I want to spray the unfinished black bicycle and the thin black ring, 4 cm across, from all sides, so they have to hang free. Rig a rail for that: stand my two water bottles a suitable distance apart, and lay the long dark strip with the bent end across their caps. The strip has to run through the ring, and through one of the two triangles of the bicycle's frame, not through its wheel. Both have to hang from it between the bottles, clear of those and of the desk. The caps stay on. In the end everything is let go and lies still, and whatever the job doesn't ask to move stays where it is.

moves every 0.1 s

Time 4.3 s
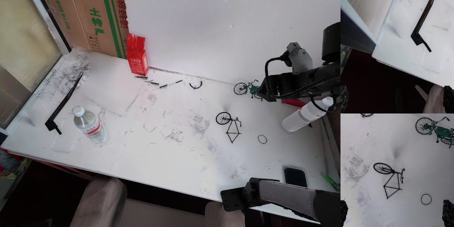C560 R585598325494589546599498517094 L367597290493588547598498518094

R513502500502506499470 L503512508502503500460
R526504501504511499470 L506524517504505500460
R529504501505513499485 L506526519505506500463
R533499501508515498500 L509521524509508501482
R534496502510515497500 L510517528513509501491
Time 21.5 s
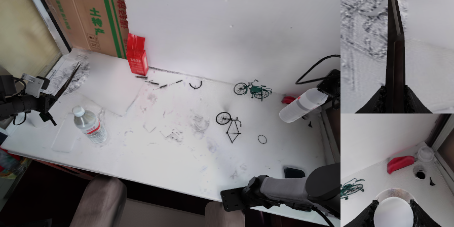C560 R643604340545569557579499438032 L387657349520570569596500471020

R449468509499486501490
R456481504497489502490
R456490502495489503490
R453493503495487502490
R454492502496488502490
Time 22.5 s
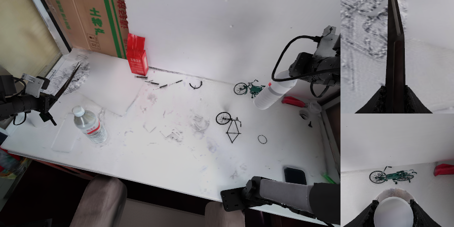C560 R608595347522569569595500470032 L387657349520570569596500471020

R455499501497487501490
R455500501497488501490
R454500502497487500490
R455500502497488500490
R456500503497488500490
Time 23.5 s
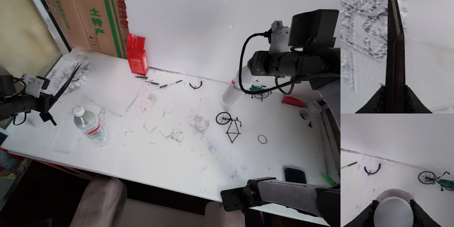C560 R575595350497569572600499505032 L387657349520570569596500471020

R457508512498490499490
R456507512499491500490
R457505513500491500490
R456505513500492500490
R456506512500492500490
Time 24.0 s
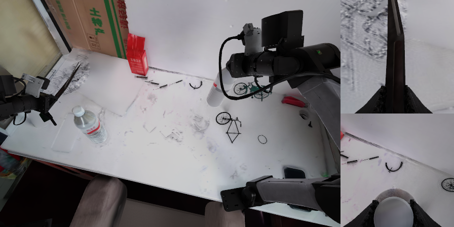C560 R556599351484571568597499523032 L387657349520570569596500471020

R456506511501493500490
R455507509501493500490
R455508508501493500490
R457509508501494500490
R456511508500494500490
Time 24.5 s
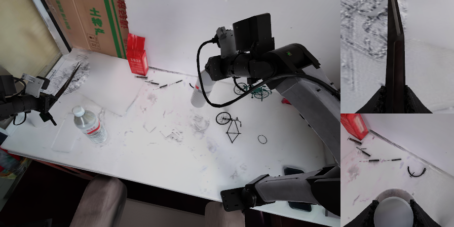C560 R539602350474571566593499538032 L387657349520570569596500471020

R455512507500494500490
R455511507500494500490
R454510507501494501490
R452508507501494501490
R453506507502494501490
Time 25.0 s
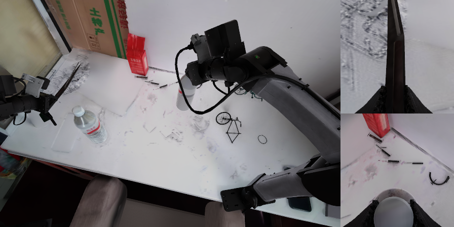C560 R523607350466572561587499549032 L387657349520570569596500471020

R451507506501494501490
R451508505501493501490
R452508505501493501490
R453510504501493501490
R456510503501494501490
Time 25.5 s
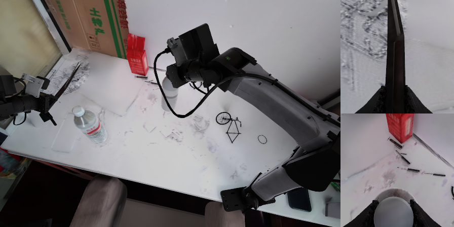C560 R507611350460571557581499558032 L387657349520570569596500471020

R460509503500494501490
R468507503500495501490
R474507503500496501490
R477509502501497501490
R477510502500497500490
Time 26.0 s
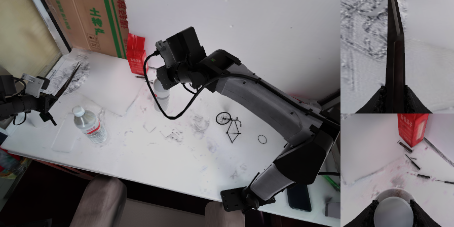C560 R500613350457571556579499561032 L387657349520570569596500471020

R478511501500497500490
R482514501
R486514501
R488515501
R489519501
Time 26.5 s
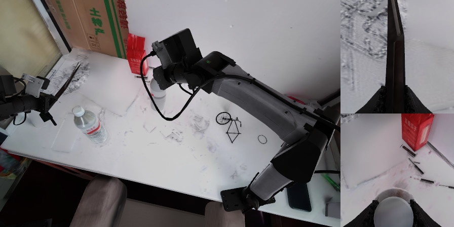C560 R497614351455569557578500563032 L387657349520570569596500471020

R490521499498498498490
R491521498498498498490
R491518498498498498490
R491517498498498498490
R492516498498498498490
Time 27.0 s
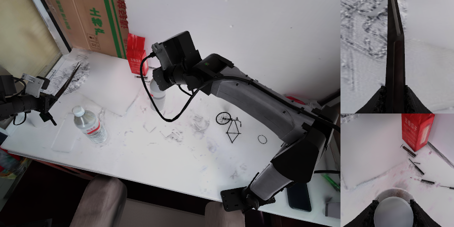C560 R497615351455569557578499563032 L387657349520570569596500471020

R492516498498498498490
R492516498498499498490
R495514498498499498490
R498509498
R500502499
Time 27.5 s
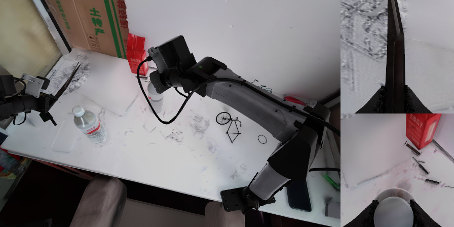C560 R494619350455570555577499564032 L387657349520570569596500471020

hold
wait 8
R501501499499500499526
R501501500499500499526
R501501499499500499521
R503504497498500498500
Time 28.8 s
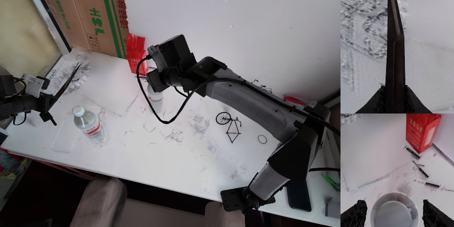C560 R494618351454568557577499564057 L387657349520570569596500471020

R504505497497500497500
R504506497497500497500
R509499491497500497500 L503486500500501500490
R515495484497500497500 L508471500
R519488479497500497500 L511458499500502500490
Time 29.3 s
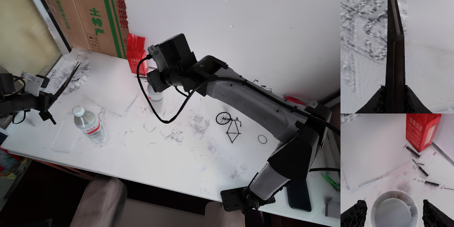C560 R495617350454569556577499564057 L387654350521570568596500471020

R517485481 L511462497
R520488479 L512455493500502500490
R522496479498501498500 L513449492500502500490
R525502477497501496500 L514441492
R522506480496501496500 L512450492501502500490
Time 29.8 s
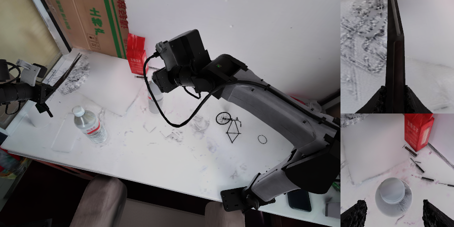C560 R499610345453567557577499564057 L391643351523570567595500468020

R524513483497502496500 L512452489
R528520483497503495500 L511454487499501500490
R533525483498504495500 L514448488
R526515490500504497500 L511454489500501500490
R527512493502504498500 L511451487
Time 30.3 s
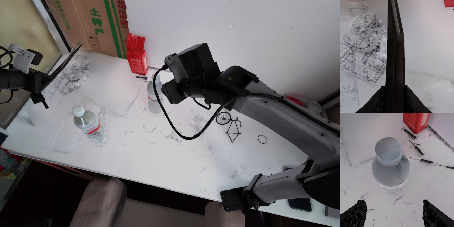C560 R507615338456571554577499564057 L396627352525569568594501465020

R529512495503505499500 L512451485499501500490
R534518494503506498500 L514447485
R538519494504507498500 L521446485500503500490
R538519494505507498500 L525453482498503500490
R535516495505506498500 L523466481496503500490
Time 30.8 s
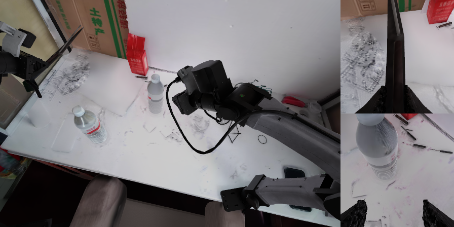C560 R517621333459572556579498561057 L402610352528567569592502461020

R535516496505506498460 L527474481496503500490
R536517496505506497460 L530482481495504501490
R534518495504505497480 L529489483494503501490
R534518495504505497500 L532493485495504501490
R534518495504505497500 L534499486495504502490
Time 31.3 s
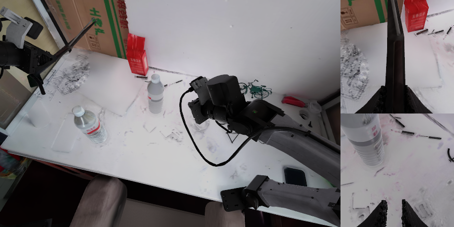C560 R529627329462571560582495557017 L417599348536566566587501452020

R535520494504505497500 L535503486495504502490
R535520493504505496500 L538504486495504502490
R534520493504505496500 L538503485496504502490
R534520493503505496500 L537502486497504502490
R526516496503504497500 L524502489498502502490
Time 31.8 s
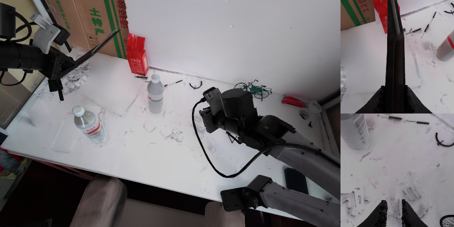C560 R539633325466570563584493554017 L433599344542568560582500443020

R526517495503504497500 L523502488498502502490
R527519494503504497500 L525502487498502502490
R533523491502504496500 L534502484498504502490
R525518494502503497500 L526501487498503501490
R524518493502503497500 L525502485498503501490
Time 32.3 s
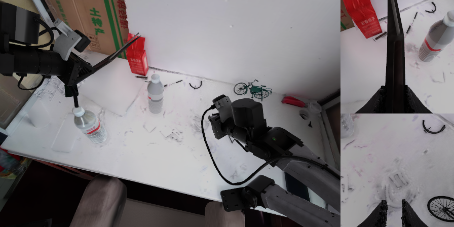C560 R549638322471569566587490549017 L448599338548568555576500435020

R524520492502502497500 L525502484499502502490
R530524489501503497500 L531501481499503502490
R522519492501502497500 L525501484499503502490
R521519491 L525501484499503501490
R522521489500500498500 L524502484499502502490
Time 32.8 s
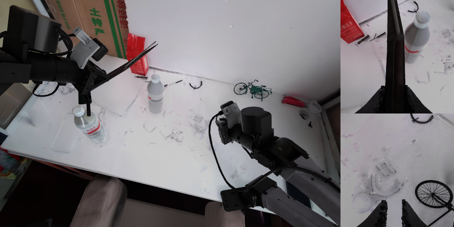C560 R558642320475567570589486544017 L460600332552569551570500429020

R528526487500502497500 L529501480499503502490
R519522489 L524501483
R518523488 L524502482499503501490
R522526486498500498500 L523504483500502502490
R527529484498501497500 L528505481500503502490
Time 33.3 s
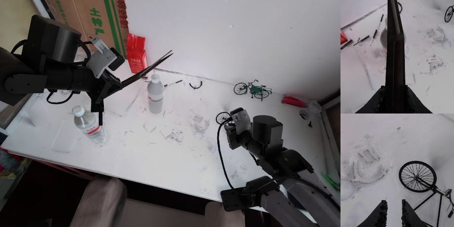C560 R568647318480565573591484539017 L472600325556569546564500423020

R527531481498500497500 L534510478500504501490
R527534480497499497500 L534514478500504501490
R524535479496498497500 L527513484501502500490
R511530482494496498500 L524522487501502501490
R499523486494494499500 L523529488501501501490
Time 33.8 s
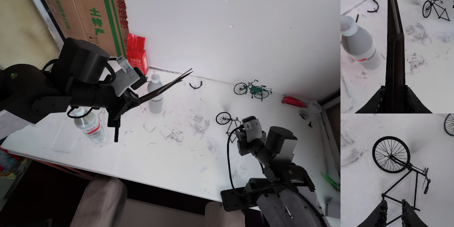C560 R580651315487562577592480532017 L484605315559570539557498418020

R494520489494494500500 L521528490502501500490
R496519490494496500500 L520529490502501499490
R497519490494497500500 L518527491504500498490
R497519490494498501500 L516526493504500498490
R498517491494498501500 L511514495504499497490
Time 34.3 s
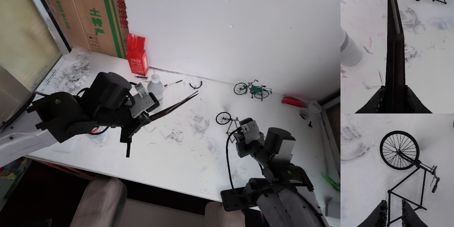C560 R578654313483564575590480538017 L492622309559573534552498414020

R499511494496499501500 L510505498505499496490
R500504497 L509504499505498496490
L508507497504499497490
L507507496504499498490
L506504497504499498490
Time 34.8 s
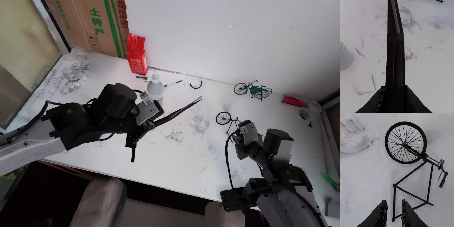C560 R578656312482566573590482539017 L495627307561572534550498413020

L504503499503498498490
L503504499503498499490
L502504499503498499490
L502506498502498499490
L503507498
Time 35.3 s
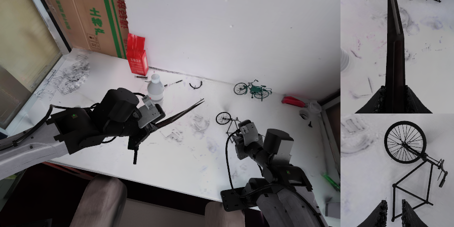C560 R578656312482566573590482539017 L496629306562571534549498413020

L502504499502498500490
L501502500502498500490
L500502500502498500490
L499502501502497500490
L499502501502497500490
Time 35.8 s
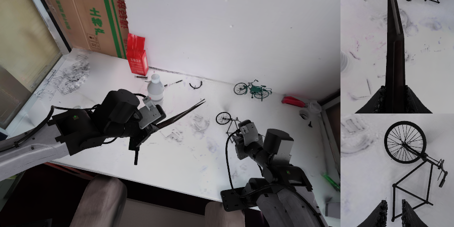C560 R578656312482566573590482539017 L497630306563570534549499413020

L499503500502497500490
hold
L499498501
L500495501
L499494501
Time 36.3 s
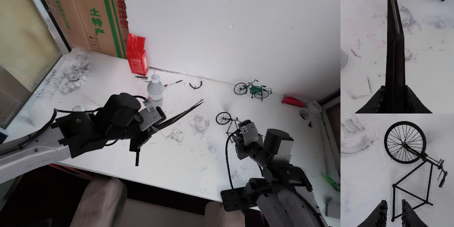C560 R578656312482566573590482539017 L497632306561570536551500414020

L499495500
L499495499
L499495499
L499495499
R501511504499501499500 L499495499
R501519507497501498500 L499495499
R501518509498502498500 L499495499
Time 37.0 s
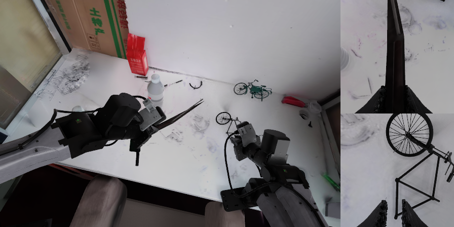C560 R578661311482570569590484540017 L497631306561570537551500414020

R502512513501502498500 L499495499
R501505517505502498500 L500497500
R502505517505502498500
R501503515504502498500
R501500515505502499500
